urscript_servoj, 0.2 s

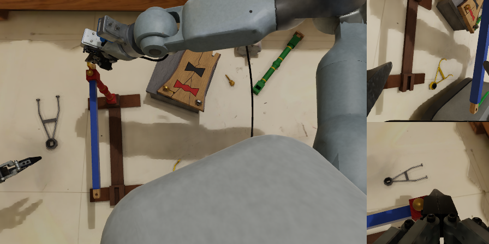R joints 16 59 -71 95 83 -28 8, 531 111 365, 36 61 -70, 86 -51 0, 0. L joints -68 -16 154 -87 -106 25 50, 338 357 310, 14 -72 -68, -13 -70 71, 101. Camera 93 13 1203, 20 -9 -98, -41 -91 0
servoj([0.2828, 1.0364, -1.2469, 1.6636, 1.4541, -0.4846, 0.1478]) # right
rq_move(255) # right
servoj([-1.1853, -0.2759, 2.6924, -1.5141, -1.8432, 0.4400, 0.8714]) # left
rq_move(2) # left

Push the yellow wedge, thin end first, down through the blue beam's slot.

servoj([0.2958, 1.0452, -1.2872, 1.6572, 1.4676, -0.4511, 0.1504]) # right
rq_move(1) # left
